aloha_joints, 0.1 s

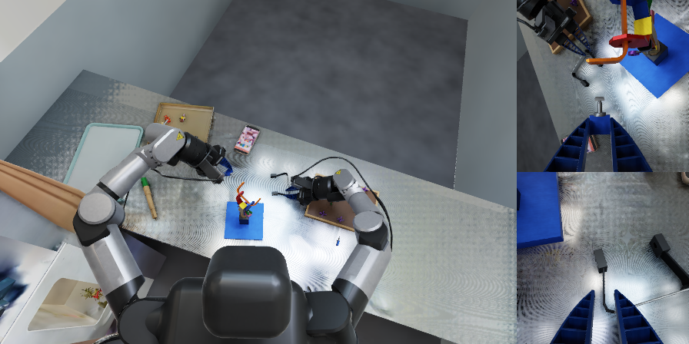R joints -70 -54 93 -48 19 -53 -16, 482 -181 35, 15 70 -70, 98 -20 1, 21. L joints -98 58 -81 -69 -48 -68 25, 475 65 267, 0 -57 -82, -62 64 -45, 21. Camera 30 -36 1193, 43 -1 -90, 1 -100 2
[-1.716, 1.018, -1.412, -1.206, -0.830, -1.191, 0.433, 0.20, -1.218, -0.940, 1.615, -0.832, 0.326, -0.928, -0.283, 0.20]

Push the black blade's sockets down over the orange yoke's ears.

[-1.716, 1.018, -1.412, -1.206, -0.830, -1.191, 0.433, 0.00, -1.213, -0.894, 1.615, -0.787, 0.324, -0.929, -0.281, 0.18]
